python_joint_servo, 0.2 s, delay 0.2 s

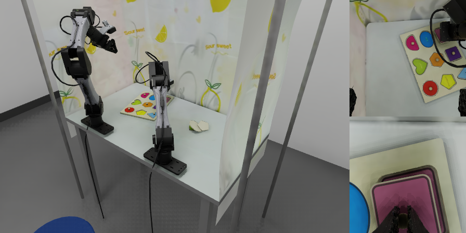R joints 43 142 119 -45 11 40, 438 132 32, 41 11 -91, 3 -99 -10, 10. L joints 39 68 98 -89 28 37, 217 307 357, 65 -7 -76, -10 -99 0, 94. Camera -633 -763 787, 67 51 -54, 60 -80 0
right.servo_j([0.748, 2.473, 2.082, -0.783, 0.200, 0.692])
right.gripper.move(0.010)
left.servo_j([0.681, 1.179, 1.709, -1.548, 0.485, 0.638])
left.gripper.move(0.094)

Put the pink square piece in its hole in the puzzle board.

right.servo_j([0.750, 2.480, 2.096, -0.791, 0.207, 0.694])
right.gripper.move(0.000)
